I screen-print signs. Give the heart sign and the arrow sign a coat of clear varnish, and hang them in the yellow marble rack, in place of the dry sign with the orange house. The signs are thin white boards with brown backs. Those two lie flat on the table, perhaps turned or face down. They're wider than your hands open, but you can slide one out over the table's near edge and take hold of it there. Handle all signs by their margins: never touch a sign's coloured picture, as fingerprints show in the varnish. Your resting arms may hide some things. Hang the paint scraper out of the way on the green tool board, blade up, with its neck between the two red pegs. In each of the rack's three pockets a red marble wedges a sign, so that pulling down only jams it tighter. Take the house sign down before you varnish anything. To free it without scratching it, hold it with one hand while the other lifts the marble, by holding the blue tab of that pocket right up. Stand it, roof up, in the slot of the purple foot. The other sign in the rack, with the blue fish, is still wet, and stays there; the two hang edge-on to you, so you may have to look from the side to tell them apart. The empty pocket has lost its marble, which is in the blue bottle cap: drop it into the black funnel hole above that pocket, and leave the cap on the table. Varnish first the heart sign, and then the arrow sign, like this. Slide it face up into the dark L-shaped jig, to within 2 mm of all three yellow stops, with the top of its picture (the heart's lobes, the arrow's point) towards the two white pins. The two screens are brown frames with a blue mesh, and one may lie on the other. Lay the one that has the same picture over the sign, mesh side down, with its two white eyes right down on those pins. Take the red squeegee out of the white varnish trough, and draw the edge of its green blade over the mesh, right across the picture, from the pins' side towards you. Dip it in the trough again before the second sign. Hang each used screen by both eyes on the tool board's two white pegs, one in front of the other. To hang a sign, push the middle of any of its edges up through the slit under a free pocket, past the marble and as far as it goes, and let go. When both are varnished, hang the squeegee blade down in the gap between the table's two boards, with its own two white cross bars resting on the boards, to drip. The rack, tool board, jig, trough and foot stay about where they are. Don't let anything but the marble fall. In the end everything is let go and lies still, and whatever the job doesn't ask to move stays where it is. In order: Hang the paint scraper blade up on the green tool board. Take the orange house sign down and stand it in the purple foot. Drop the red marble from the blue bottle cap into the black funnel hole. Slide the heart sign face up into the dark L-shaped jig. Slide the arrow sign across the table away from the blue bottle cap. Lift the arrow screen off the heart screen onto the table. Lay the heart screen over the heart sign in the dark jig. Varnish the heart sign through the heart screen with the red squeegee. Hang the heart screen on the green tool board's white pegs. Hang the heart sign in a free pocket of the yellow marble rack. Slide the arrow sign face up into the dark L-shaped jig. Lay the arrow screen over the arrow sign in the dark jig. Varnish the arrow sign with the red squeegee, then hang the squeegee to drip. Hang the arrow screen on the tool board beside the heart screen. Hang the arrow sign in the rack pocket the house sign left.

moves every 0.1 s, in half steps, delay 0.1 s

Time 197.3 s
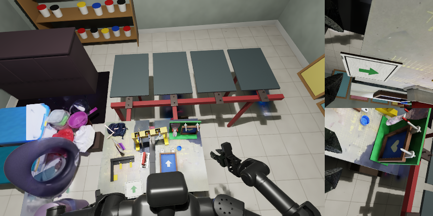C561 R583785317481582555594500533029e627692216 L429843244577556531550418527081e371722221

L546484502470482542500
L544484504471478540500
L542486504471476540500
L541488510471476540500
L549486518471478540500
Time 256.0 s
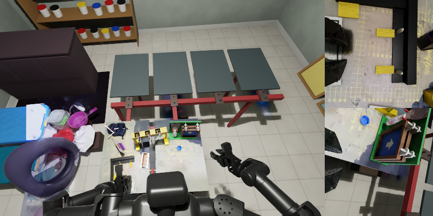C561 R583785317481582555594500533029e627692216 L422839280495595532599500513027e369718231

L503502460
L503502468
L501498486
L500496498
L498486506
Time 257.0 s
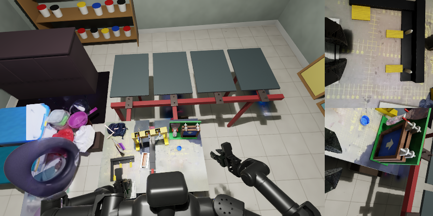C561 R583785317481582555594500533029e627692216 L423837275495595531599500513027e368715230

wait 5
L507488489503496492500
L514474477507492485500
L527484442517486469500
L539498417522480458500
L530508384518478453500
L524502384518478449500
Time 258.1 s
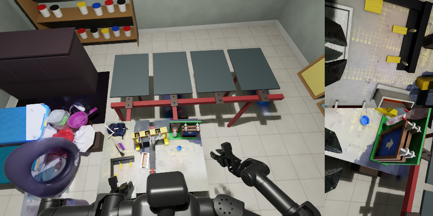C561 R583785317481582555594500533029e627692216 L430831269515586548593471522026e368711227

L512504383518478449500
L504508386518480451500
L496518405514484455500
L489518437509490471500
L486520453511490471500
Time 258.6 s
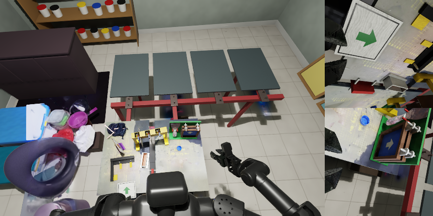C561 R583785317481582555594500533029e627692216 L433832247540563566566430527026e372721214

L491512467510490475500
L476528474513488469500
L465536483520484454500
L455536492520480452500
L455526504520480454500
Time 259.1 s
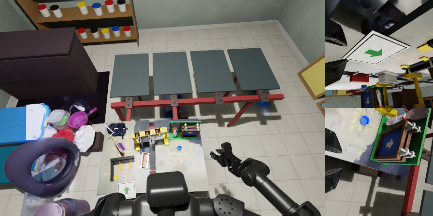C561 R583785317481582555594500533029e627692216 L427837239549538579533409523026e379732207

L466518517515484467500
L480514528512488479500
L495506536507494489500
L507506539
L507500531
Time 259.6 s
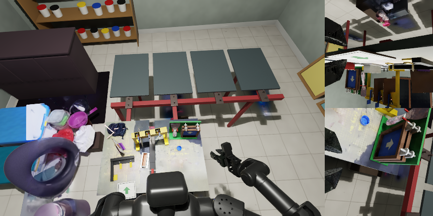C561 R583785317481582555594500533029e627692216 L422840245546518587509402516026e388744205

L506498521
L503500508
hold
hold
hold
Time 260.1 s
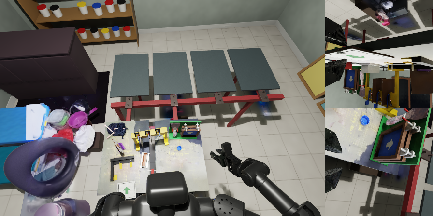C561 R583785317481582555594500533029e627692216 L423840248546518587508402516026e387744206

L500500500500500500473
L500500500500500500473
L500500500500500500482
L498506498498500502493
L498506498498500502493
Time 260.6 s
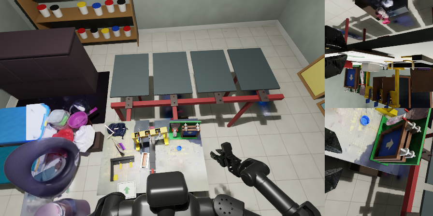C561 R583785317481582555594500533029e627692216 L423839249547517587508401515008e386744206

L498506498498500502493
L498506498
L498506498
L498484498
L498462498
L502446498498502502494
L506444499498504504500
L530440521499520514500
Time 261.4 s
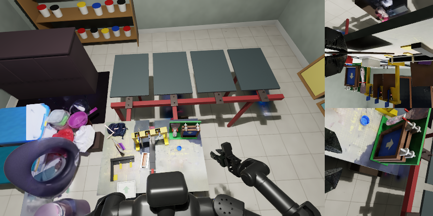C561 R583785317481582555594500533029e627692216 L423831249547518586510402515004e381736208

L551440538498534524500
L561434557499544530497
L571434562501548534497
L572434572509550535497
L572440572511550535497
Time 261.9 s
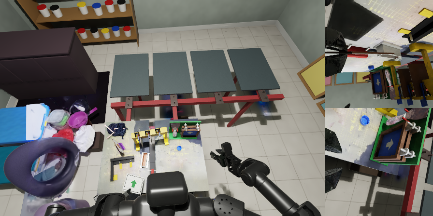C561 R583785317481582555594500533029e627692216 L438817261568535565540409507004e369716222

L573448580517548538497
L575452587521546538497
L579464589527538538497
L580472593533532539497
L584486593533516537497
